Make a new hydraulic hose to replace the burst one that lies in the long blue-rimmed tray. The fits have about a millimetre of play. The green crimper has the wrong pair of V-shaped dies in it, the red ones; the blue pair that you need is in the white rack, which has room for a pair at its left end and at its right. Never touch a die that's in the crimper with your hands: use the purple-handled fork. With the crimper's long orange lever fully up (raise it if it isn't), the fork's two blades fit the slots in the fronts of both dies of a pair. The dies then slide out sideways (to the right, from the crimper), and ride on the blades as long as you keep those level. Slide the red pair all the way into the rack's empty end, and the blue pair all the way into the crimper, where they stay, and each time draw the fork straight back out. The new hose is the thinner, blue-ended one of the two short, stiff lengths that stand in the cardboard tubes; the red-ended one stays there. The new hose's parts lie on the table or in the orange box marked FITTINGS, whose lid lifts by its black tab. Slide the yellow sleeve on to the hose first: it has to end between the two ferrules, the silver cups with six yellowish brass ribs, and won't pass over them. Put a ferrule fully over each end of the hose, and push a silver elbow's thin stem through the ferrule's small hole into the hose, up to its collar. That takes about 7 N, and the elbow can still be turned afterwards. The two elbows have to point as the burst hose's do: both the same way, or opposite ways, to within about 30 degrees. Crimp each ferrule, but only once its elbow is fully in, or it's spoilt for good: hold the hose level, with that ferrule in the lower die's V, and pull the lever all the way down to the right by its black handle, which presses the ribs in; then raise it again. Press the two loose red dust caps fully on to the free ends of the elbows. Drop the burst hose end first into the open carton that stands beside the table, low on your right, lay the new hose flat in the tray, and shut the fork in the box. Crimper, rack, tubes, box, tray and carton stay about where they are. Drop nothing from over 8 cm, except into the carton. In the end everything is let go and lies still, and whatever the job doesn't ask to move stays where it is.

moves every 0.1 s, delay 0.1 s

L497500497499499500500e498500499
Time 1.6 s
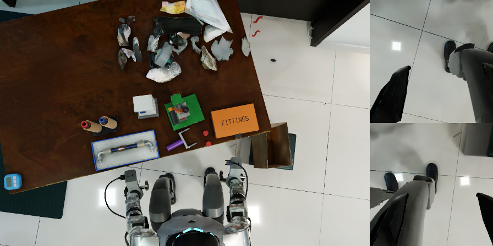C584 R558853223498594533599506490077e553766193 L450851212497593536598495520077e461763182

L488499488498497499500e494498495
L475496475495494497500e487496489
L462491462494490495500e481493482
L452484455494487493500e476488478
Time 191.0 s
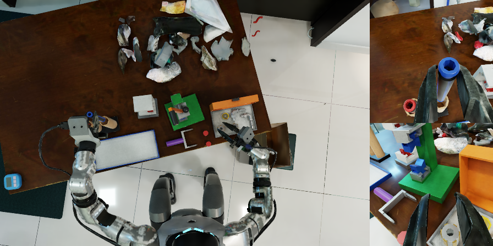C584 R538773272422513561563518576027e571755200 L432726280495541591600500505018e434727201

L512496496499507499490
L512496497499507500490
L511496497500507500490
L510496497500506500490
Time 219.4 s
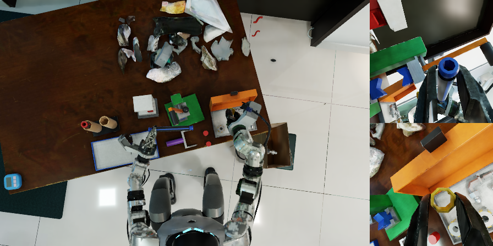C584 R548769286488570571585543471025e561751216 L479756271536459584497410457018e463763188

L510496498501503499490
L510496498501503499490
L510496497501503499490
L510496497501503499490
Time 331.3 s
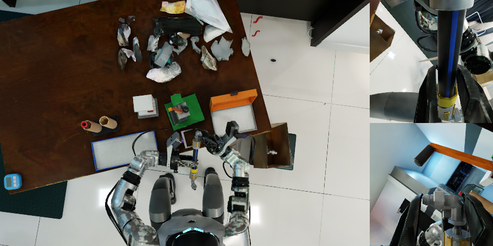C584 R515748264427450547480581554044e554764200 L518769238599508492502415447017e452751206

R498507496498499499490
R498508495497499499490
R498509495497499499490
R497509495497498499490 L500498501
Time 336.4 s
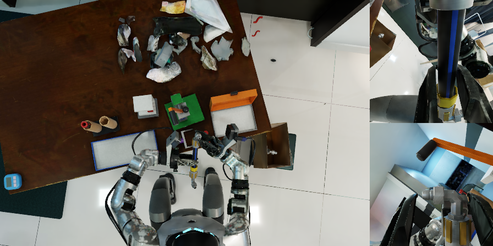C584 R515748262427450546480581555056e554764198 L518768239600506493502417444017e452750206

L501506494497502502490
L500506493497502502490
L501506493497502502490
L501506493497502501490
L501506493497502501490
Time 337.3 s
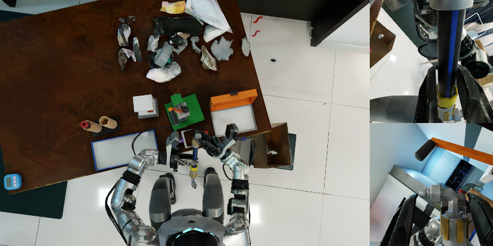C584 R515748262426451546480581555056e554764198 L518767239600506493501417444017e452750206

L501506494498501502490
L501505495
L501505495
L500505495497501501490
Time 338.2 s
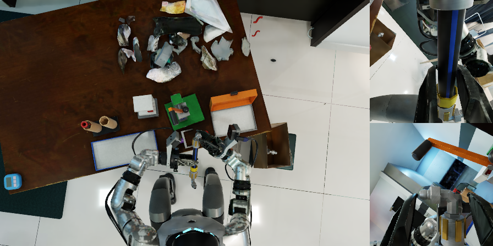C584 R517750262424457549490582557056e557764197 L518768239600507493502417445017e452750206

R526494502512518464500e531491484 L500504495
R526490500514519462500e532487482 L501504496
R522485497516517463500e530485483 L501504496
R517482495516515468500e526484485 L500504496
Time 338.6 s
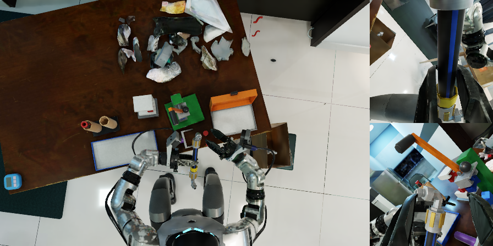C584 R526749262422485560536568564056e567760191 L518768239599507493502416445017e452750206

R512483494514512475500e520486488 L500504496
R507486495510508484500e513490491 L500503496
R505491498506505492500e506495496 L500503496
R504497501502503497500 L500503496
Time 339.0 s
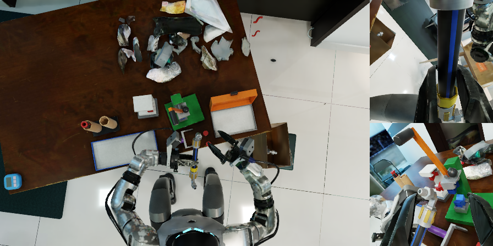C584 R528744260426497567559544567056e574756187 L518768239599507493502416445017e452750206

R505500502 L500503496
R505500502 L500504496
R505500501 L500503497
R505500501 L500502498
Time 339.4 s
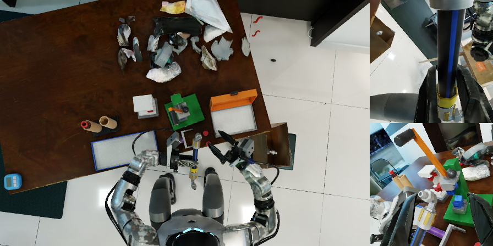C584 R528744260427497568560544567056e574756187 L518768238599507492502416446017e452750206

R504500501 L500502499
R504500501 L500502499
R504500501 L500502499
R504500501
R504500501
R504500501
R504500501
R503501501
R501500500
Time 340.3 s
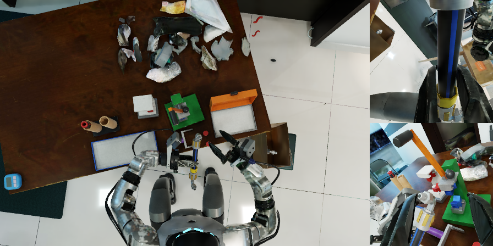C584 R529744261427497569561544566056e575755187 L518769238599507492502415447017e452750206

R501501500
hold
L501501500501501501490e500499501
L503502500503502505490e500497504
L505504501506503511490e499493508
L505506502509504517490e498489511
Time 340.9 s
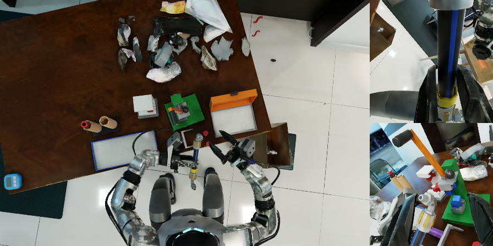C584 R529744261427498569561544566056e575755187 L519770238599513490506417444017e452749207

L504509504512505521490e498485514
L502512506515505525490e498482516
L498514508518504529490e498478517
L492514511520504531490e497476516
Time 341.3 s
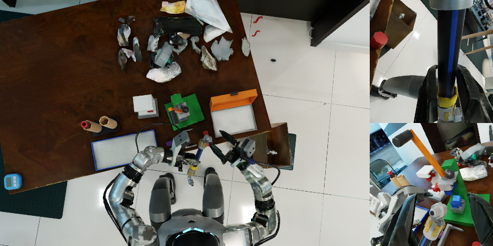C584 R529744261427497569561544566056e575755187 L519774241589544490525434429017e451743213

L486511515523503532490e498474516
L480508520526502532490e498473514
L475504524528501532490e498473512
L473498527529501530490e499473510
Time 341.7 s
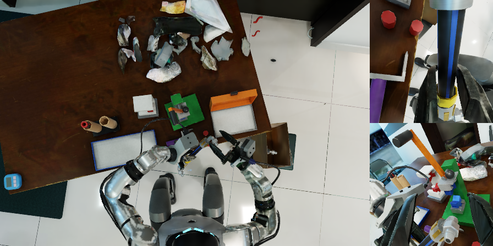C584 R529744261427497569561544566056e575755187 L513777247565576505541472413017e450734218

L471493529529500528490e499474508
L471488529528499525490e499475506
L473484528526499522490e499478504
L477483525523499518490e500482503
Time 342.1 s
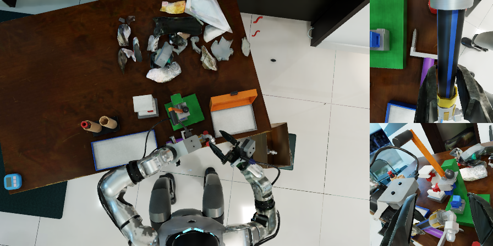C584 R529744261427497569561544566056e575755187 L505774254542587528541509409017e450726221

L482484521518499513490e500486502
L487487516513499508490e499491501
L492491512508498504490e499495500
L496494509505498501490
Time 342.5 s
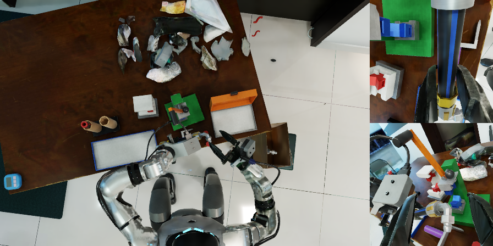C584 R529744261427497569561544566056e575755187 L500771258529586542537530412017e450721221

L497494509504498500490
L498494509504498500490
L498494509504498500490
L498493509504498500490
L498493509504498500490
L498493509504498500490
L498493509504498500490
L498493509504498500490
L498493509504498500490
L499493509504498499490
L499493509504498499490
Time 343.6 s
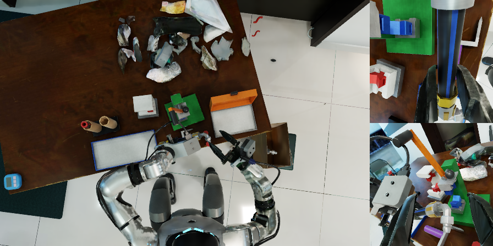C584 R529744261427497569561544566056e575755187 L499771258528586542537531413017e450721221

L499494508503499499490
L499495508503499500490
L499495508503499500490
L498496507503498500490
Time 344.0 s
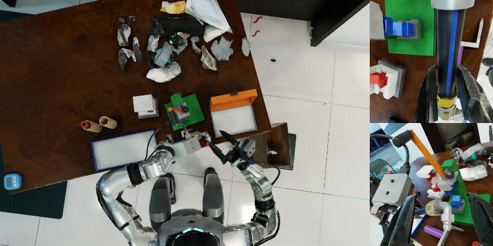C584 R529744261427497569561544566056e575755187 L500771259529586543537531413017e450721221

L498496506503498500490
L498496506503499500490
L499496505
L499496505
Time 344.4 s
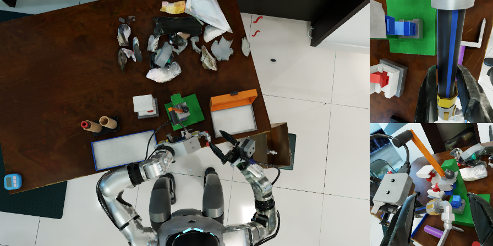C584 R529744261427497569561544566056e575755187 L499771259528586543537531413017e450721222

L499496506503499500490
L499496506503499500490
L499496506503499500490
L498496506503499500490
L498496506503499500490
L498497507504498500490e500500500
L496501510505497502490e502501501
L493506512507496505490e504503503
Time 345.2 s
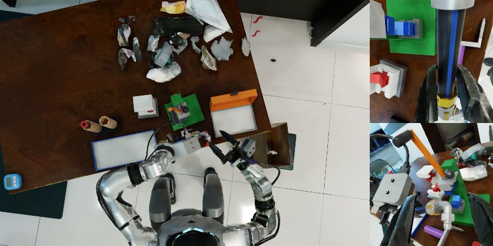C584 R529744261427497569561544566056e575755187 L499771260527585545538533414017e451721222

L490512514509494508490e507505504
L487514517512493511490e509507505
L484517518513493514490e511508505
L481516519516493516490e512509505
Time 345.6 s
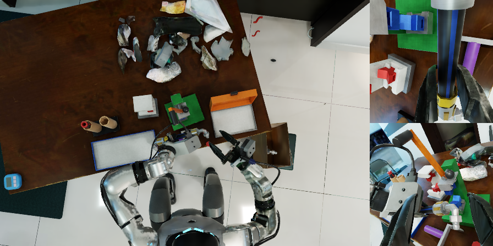C584 R529744261427497569561544566056e575755187 L496776264515582555537547420017e454723223

L478514519518493517490e512509505
L478510517520495518490e512509504
L479505516521496519490e513509504
L482500515521498519490e513509503
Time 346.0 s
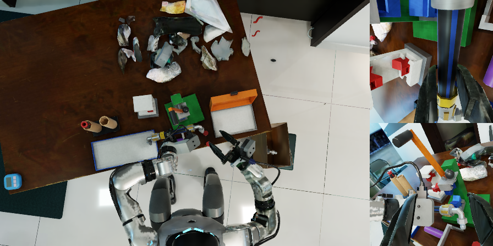C584 R529744261427497569561544566056e575755187 L491781269496570571528569434017e459727225

L484496514521499518490e512509502
L486493512520500517490e510507502
L489491509518501514490e509506501
L492491507514501511490e506504501
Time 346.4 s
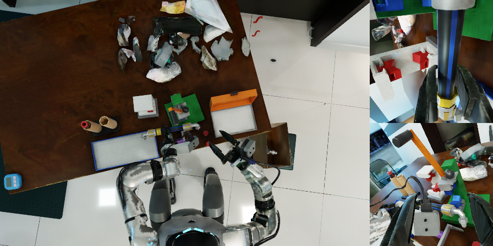C584 R529744261427497569561544566056e575755187 L487780272485551584513586450017e463729226

L494492506510501508490e504503500
L496495504506500504490e502502500
L496496503504500503490
L497497503503500502490
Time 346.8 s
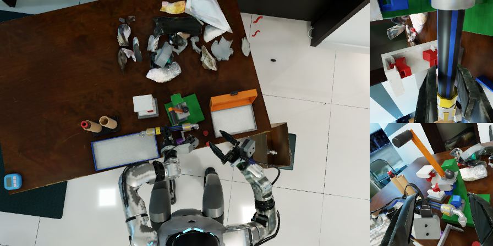C584 R529744261427497569561544566056e575755187 L487779272484545588508589456017e464730226

L497497503503500501490
L498497503503500501490
L498497503503500501490
L497497504503500501490
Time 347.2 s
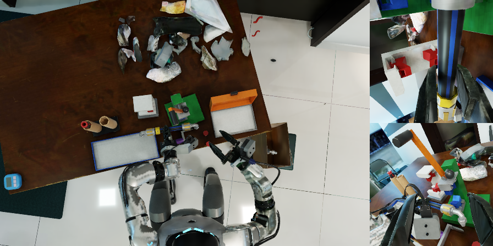C584 R529744261427497569561544566056e575755187 L487779272484545588508589456017e464730226

L497496503503500501490
L497496503503500501490
L497496504503499502490
L497496504503499502490
L497496504503499501490
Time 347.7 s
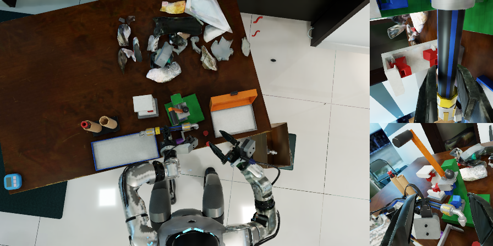C584 R529744261428497569561544566056e575755187 L487779272484545588507589456017e464730226

L497496503
L497496503503500501490
R500499501e500500501 L497496504503500501490
R498497503500501501500e499501502 L497496504503500501490
R497494506500503502500e497502505 L497496504503500501490
R494491509500504503500e496502508 L497496504503500501490
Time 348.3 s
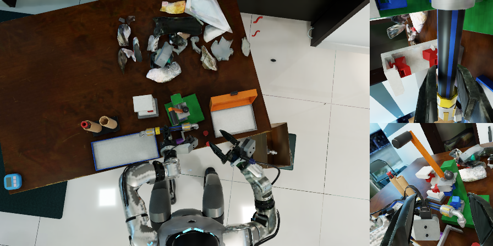C584 R530743262429497571563543565056e574756188 L487779272484545588508589456017e464730226

R491487510500505505500e495503510 L497496504503500501490
R488484511500505507500e494503513 L497496504503500501490
R487483512499506508500e492503515 L497495504503500502490
R485482512498506508500e491503517 L498495504503500502490
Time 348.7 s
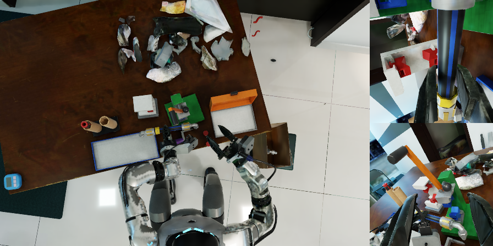C584 R527739266434493575565547560056e572757192 L487780272484545588508589456017e464730226

R484482511497506509500e490502518 L498496504503500501490
R482482510495506509500e489501520 L498495504503500501490
R481483509494506508500e488500521 L498495504503500501490
R479484506492505508500e487499522 L497495504503500501490
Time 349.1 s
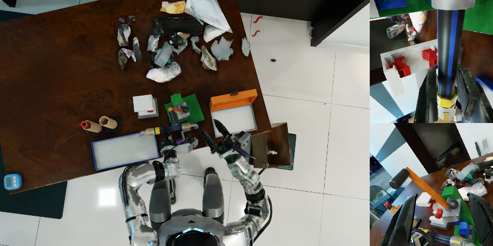C584 R523733271443490581565555552056e569757198 L487780272484545588508589455017e464730226

R477487503491504507500e487498522 L498495504503500501490
R476489501490502506500e487497522 L498495504503500501490
R476491498489502505500e486495521 L498495504504500501490
R475494495489501503500e486495520 L498495504504500501490
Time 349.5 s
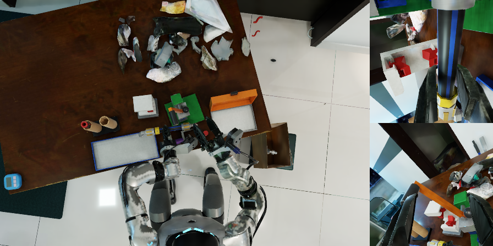C584 R515727273449495586563566541056e564756207 L486780272483545588508589455017e464730226

R475496492489500501500e486494519 L498495504503500501490
R476499491489499500500e487493518 L498496504503500501490
R477500489489498499500e487492517 L498496503503500501490
R479501488490498498500e488492515 L498495504503500501490
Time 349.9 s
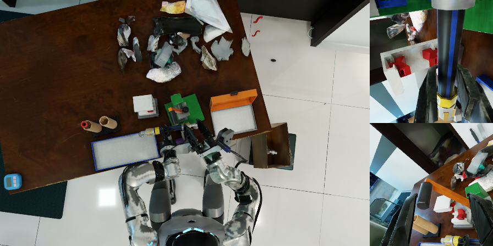C584 R508726271450506587562572531056e559754213 L486780272483545588508589456017e464730226

R481502487491498497500e489492514 L498495504503500501490
R484503488492498496500e490493512 L498496504503500501490
R486502489493498496500e491494510 L498496504503500501490
R489501491495498497500e493495507 L498495504503500501490
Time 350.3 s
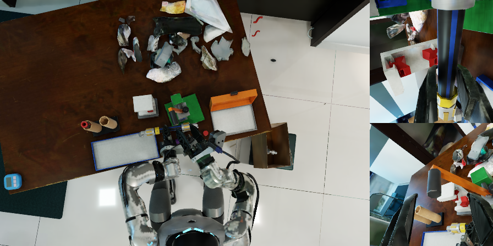C584 R503726267450517585565572524056e556752217 L486780272483545588508589456017e464730226

R493500493498498498500e496497505 L498495504503500502490
R495500496e498499502 L498495504503500502490
R496499497 L498495504503500501490
R496499498 L498495504503500501490
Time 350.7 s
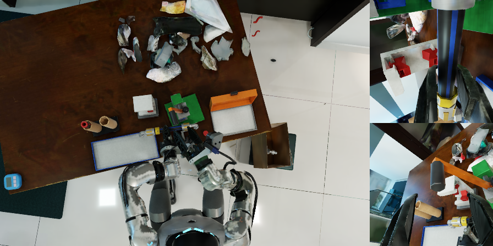C584 R502727266450519584565572523056e555751218 L487780272484545588507589455017e464730226

R497499498 L498495504504500501490
R497499498 L498495504504500501490
R497499499 L498495504503500501490
R497499499 L498496504503500501490
R497499499 L498496504503500501490
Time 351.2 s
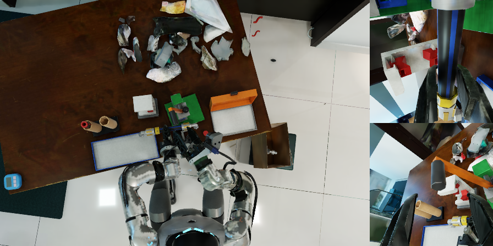C584 R501727266449519584565572523056e555751218 L486780272484545588508589456017e464730226

R497499499 L498495504503500501490
R497499499 L498495504503500501490
R497499499 L498496504503500501490
R498499499 L498496504503500501490
L498495504503500501490
L498495504503500501490
L498495504503500501490
L498495504503500501490
L498495504503500501490
L498496504503500501490
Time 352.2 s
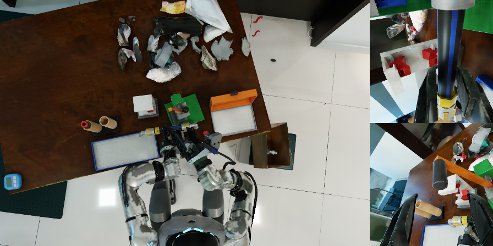C584 R501727265449519584565572524056e555751218 L486779272483545588508589456017e464730226

L499497503
L499498502
hold
hold
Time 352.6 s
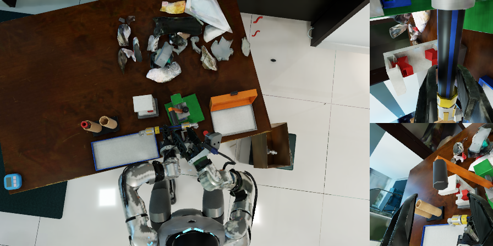C584 R501726265449519584565572524056e554751218 L486779273484543589507590458017e464730226

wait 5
R497501504500500500496 L498500501499498500490
R495501507 L497500503499497500490
R495502508 L496501503498496500490
R497502509500501500494 L497501503498496499490
R497501509500501500494 L497501503498496499490
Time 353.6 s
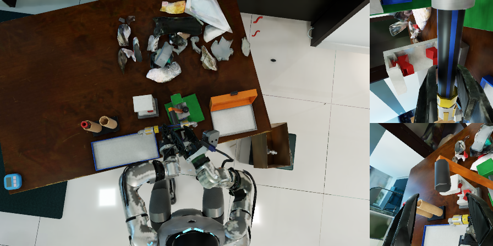C584 R499727267448520583565572524051e553751219 L485779274481543588508590457017e464730226

R497501509 L497500504498496499490
R498501506 L498500503498497499490
R498501506501501500495e491504499 L498500503499496499490
R497500506501501500495e490504499 L498500504499495499490
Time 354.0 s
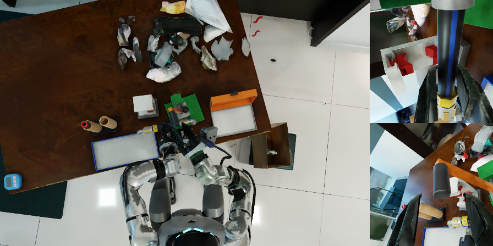C584 R498728269448520583565572524046e552751220 L484779275478545587510590456017e465730226

R499500507 L498500505499494500490
R501501508 L497500505499494500490
R500499506 L497500504499495499490
R500499504 L497499503499496499490
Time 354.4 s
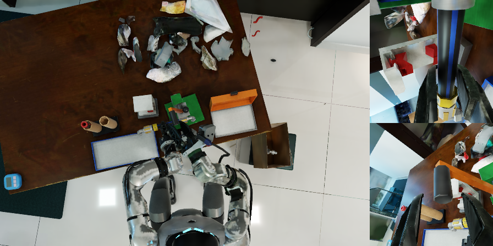C584 R496728272448520583565572523042e550751220 L483779277472545585512589457017e467730227

R500499503501500500494 L498500502
R499499503501500500494 L499501502500498499490
R499499503e494502499 L499502503500498500490
R500499503e493503499 L499502503500497500490
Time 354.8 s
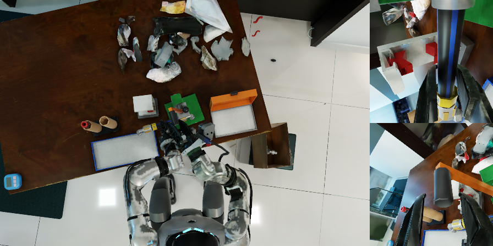C584 R496728272448520583565572524037e550751220 L483779277470545584514589457017e468730227

R501499504 L499503503
R502500504 L498503503
R501501504 L498503503500498499490
R500500503 L498503502
